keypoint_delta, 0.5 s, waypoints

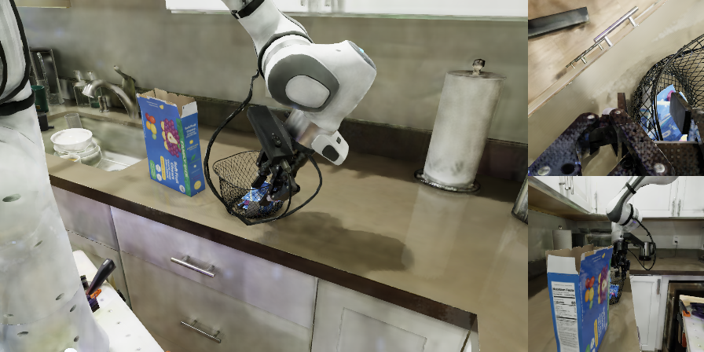R -3 365 647, -48 86 19, -34 -38 86, 46. Camera 452, 1 45 89, 100 -1 0

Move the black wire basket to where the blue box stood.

R532437487514517462485484535
